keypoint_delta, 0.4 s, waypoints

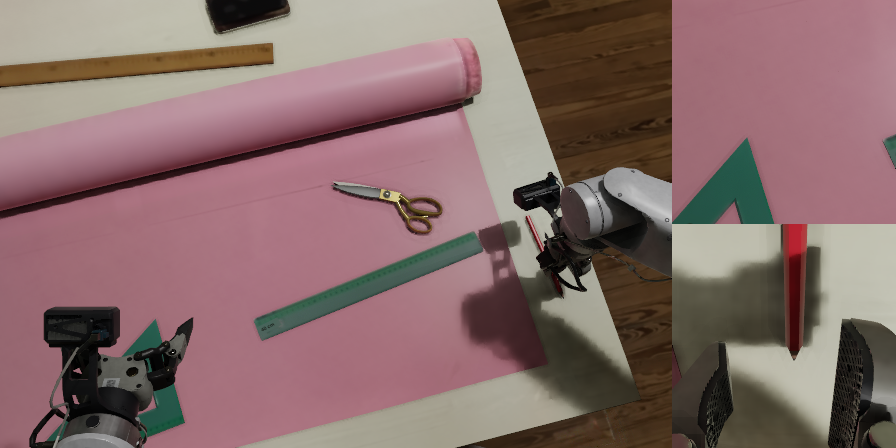R 376 1054 235, 4 99 -13, 95 1 32, 36. L -238 773 105, -4 55 83, 100 3 3, 121. Camera 1100, 0 96 28, 100 0 0

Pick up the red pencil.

R506520488513501504490500496
